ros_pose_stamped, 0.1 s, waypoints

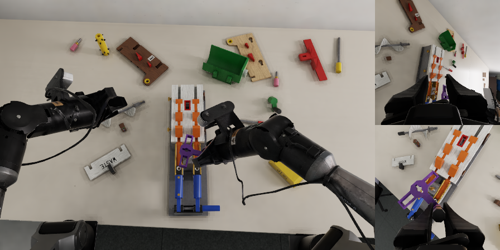R 205 -26 177, 13 42 -90, 54 -79 -29, 16. L 273 190 257, 50 -54 -67, 20 -68 70, 31. Camera -3 12 840, 38 3 -93, 5 -100 -1
right_pose: {position: {x: 0.2048, y: -0.0259, z: 0.1767}, orientation: {x: -0.937, y: -0.265, z: -0.124, w: 0.189}}
right_gripper: {position: 0.0158}
left_pose: {position: {x: 0.2727, y: 0.1898, z: 0.2566}, orientation: {x: 0.895, y: 0.191, z: 0.204, w: 0.348}}
left_gripper: {position: 0.0311}

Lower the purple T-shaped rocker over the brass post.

right_pose: {position: {x: 0.2123, y: -0.0288, z: 0.1709}, orientation: {x: -0.901, y: -0.358, z: -0.207, w: 0.128}}
right_gripper: {position: 0.0004}
left_pose: {position: {x: 0.2693, y: 0.2134, z: 0.2463}, orientation: {x: 0.920, y: 0.086, z: 0.281, w: 0.260}}
left_gripper: {position: 0.0316}
